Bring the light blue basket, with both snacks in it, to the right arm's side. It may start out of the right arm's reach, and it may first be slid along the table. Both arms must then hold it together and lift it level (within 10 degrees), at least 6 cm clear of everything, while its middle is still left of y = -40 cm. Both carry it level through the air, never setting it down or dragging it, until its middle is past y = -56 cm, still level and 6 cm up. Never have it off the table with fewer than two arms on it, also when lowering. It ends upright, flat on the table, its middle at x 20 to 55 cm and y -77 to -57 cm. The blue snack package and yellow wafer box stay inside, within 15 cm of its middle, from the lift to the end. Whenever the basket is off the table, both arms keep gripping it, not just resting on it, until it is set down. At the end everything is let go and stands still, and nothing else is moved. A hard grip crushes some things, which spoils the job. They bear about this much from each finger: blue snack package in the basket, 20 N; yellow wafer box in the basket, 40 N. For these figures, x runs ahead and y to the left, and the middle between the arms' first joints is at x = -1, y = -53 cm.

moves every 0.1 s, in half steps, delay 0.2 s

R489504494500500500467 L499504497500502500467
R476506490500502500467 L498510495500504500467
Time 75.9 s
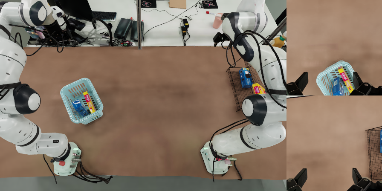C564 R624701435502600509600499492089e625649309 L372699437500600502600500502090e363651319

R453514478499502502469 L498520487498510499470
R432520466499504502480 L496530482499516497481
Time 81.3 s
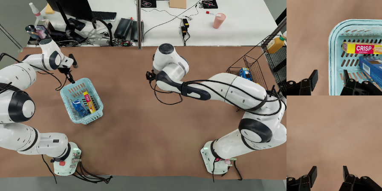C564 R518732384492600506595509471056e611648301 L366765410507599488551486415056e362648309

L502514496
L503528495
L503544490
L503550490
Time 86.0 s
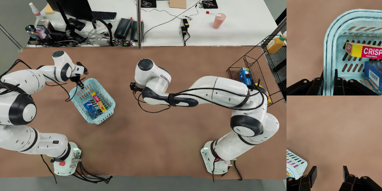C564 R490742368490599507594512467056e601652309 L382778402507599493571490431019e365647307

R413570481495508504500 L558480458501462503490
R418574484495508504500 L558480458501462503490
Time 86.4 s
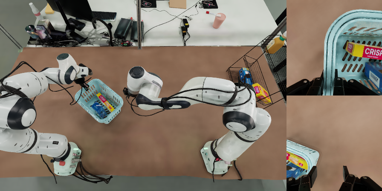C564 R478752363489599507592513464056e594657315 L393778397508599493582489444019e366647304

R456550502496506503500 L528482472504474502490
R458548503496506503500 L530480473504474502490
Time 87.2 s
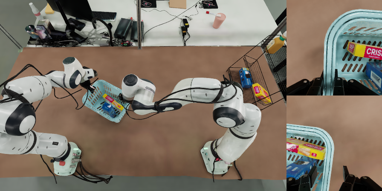C564 R472763360488599506592513462056e588661320 L401778393509599495590490457019e368646300

R485510512 L490496493500492496490
R485508510 L487500495498492495490
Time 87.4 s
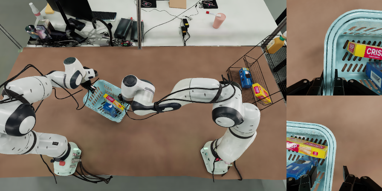C564 R472763360488599506592513462056e588662320 L402778392509599495590489458019e368646300

R485510510 L486504497498494495490
R487510511 L486504497
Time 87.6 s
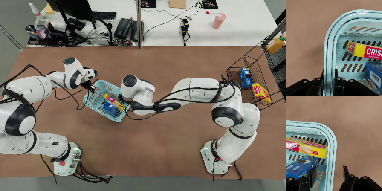C564 R471763361488599506592513462056e588662320 L401778393511599494591488460019e367646300

R488510510 L487504495
R490508506 L488504496
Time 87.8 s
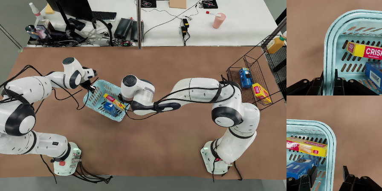C564 R471763361488599506591513461056e587662320 L401778393512599494591487460019e367646300

R494504503 L489504494
L489504494
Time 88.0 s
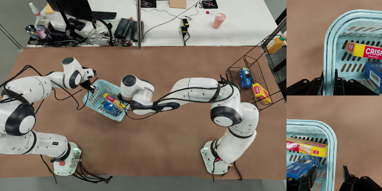C564 R470764362488599506591513461056e587663321 L401778393512599494591487461019e367646300

L489504494
R503496499 L489504494
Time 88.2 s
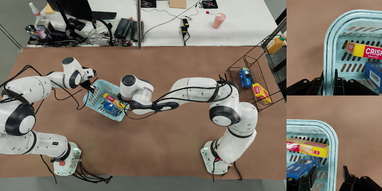C564 R469765362488599505591513461056e586663321 L401778393512599494591487461019e367646300

R505498498 L491504495
R505498498 L491504495
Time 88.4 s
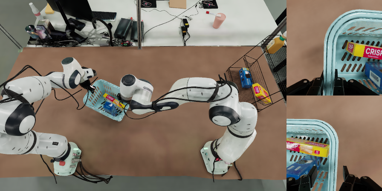C564 R469764362488599505591513461056e586664321 L401778393513599494591486461019e367646300

R505498498 L492504494
R505498498 L492502494
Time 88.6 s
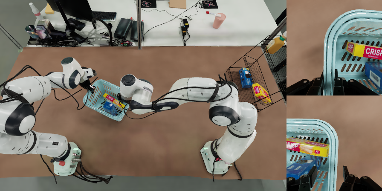C564 R469764362488599505591513461056e586663321 L401778393513599494591486461019e367646300

R505498498 L492502494
R505498498 L492502494
R505498498 L492502494
R505498498 L492502494
R505498498 L492502494
R505498498 L492502494
R505498498 L492502494
R505498498 L492502494
R505500498 L492502494
R505500498 L492502494
R505502498 L492502494
R504502497 L492502494
L492502494
L492502494
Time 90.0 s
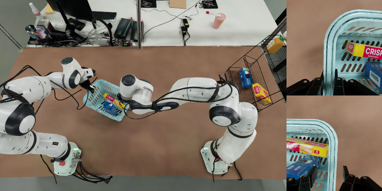C564 R470764362488599505591513461056e586663321 L401778393513599494591486461019e367646300

L492502494
L492502494
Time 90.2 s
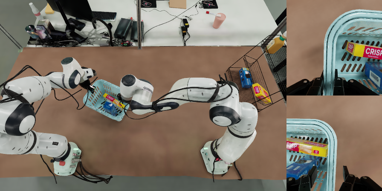C564 R470764362488599505591513461056e586663321 L401778393513599494591486461019e367646300

L492502494
R497514501499502502500 L492502494
R496530500499504502500 L492502494
R492552498501506503500 L492502494
R485570499501508503500 L492502494
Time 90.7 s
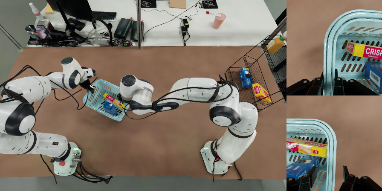C564 R471765361489599505591512460056e586663321 L401778393513599494591486461019e367646300

R478574500500506504500 L492502494
R473572499500506504500 L492502494
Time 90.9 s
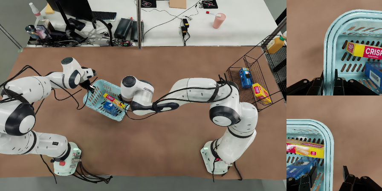C564 R472768361490599506590512458056e586664321 L401778393513599494591486461019e367646300

R472556501500504504484 L492502494
R474542502500504504484 L492502494
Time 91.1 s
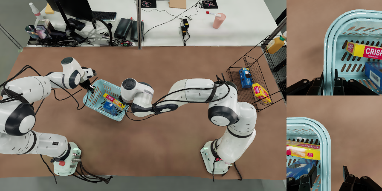C564 R471774361490599506589512456054e584665322 L401778393513599494591486461019e367646300

R476526503500502504460 L492502494
R478516504500500504460 L492502494
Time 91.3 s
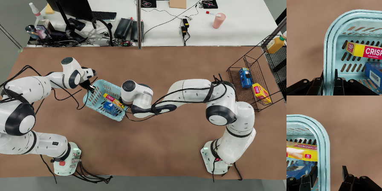C564 R471777360490599506589512456041e583666323 L401778393513599494591486461019e367646300

R478512504500500504460 L491502495
R484514501499500502467 L491504495
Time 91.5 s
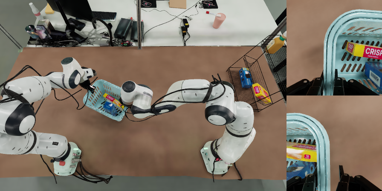C564 R470777361489599507589513455033e583666323 L401778393513599494591486461019e367646300

R493516496498500499478 L489504494
R494516494498500499481 L488504496
